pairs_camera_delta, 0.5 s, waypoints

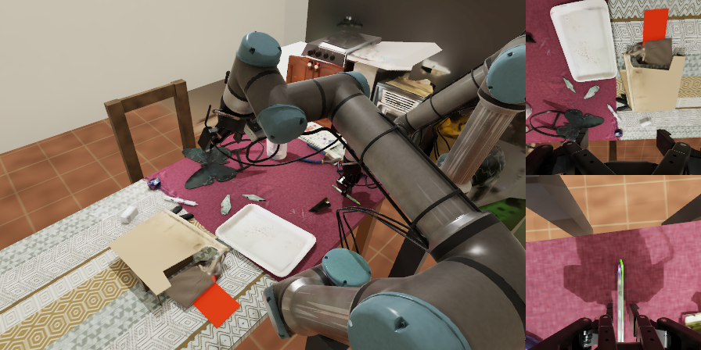R 331 67 1274, -1 78 63, -79 38 -48, 24. L -103 -71 816, -33 48 81, -73 42 -54, 88. Camera 875, 0 -78 -63

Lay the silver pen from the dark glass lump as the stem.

R: position x=+0 y=+6 z=+4 rotation rx=-0.1 ry=+0.1 rz=-0.1
